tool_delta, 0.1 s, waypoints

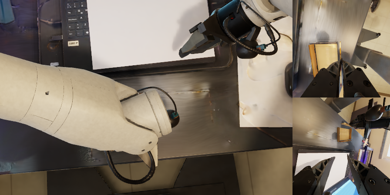R 90 804 261, -65 71 -26, -66 -70 -27, 41. L -8 890 88, 2 100 -1, 37 -1 -93, 2. Camera 951, 0 98 20, 100 0 0

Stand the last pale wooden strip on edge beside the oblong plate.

R499501500500500500501 L496497501501499501498
